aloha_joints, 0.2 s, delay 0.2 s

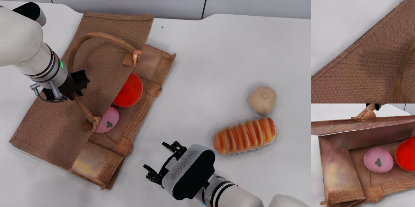R joints 24 105 36 98 -164 40 22, 313 33 94, 42 57 -71, 81 -58 1, 55. L joints -83 -69 3 -60 -130 48 129, 425 216 159, 9 -8 -99, 49 -86 12, 13. Camera 162 31 937, 31 2 -95, 7 -100 0
[-1.441, -1.212, 0.055, -1.051, -2.267, 0.846, 2.249, 0.24, 0.413, 1.835, 0.627, 1.717, -2.867, 0.701, 0.376, 1.00]

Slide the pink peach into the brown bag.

[-1.341, -1.322, -0.008, -0.898, -2.329, 0.875, 2.371, 0.00, 0.415, 1.836, 0.627, 1.717, -2.866, 0.701, 0.377, 1.00]
